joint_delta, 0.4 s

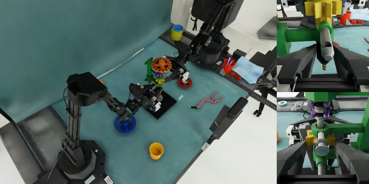R joints 3 -2 51 7 -40 -5, -6 -18 184, 3 98 -17, 100 -3 0, 38. L joints 1 20 51 3 -73 0, -6 3 129, -4 -100 3, -100 4 -2, 22. Camera -332 450 824, 43 -42 -80, -69 -72 0

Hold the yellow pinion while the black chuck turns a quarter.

R525503498570493456493 L375520478209484582485
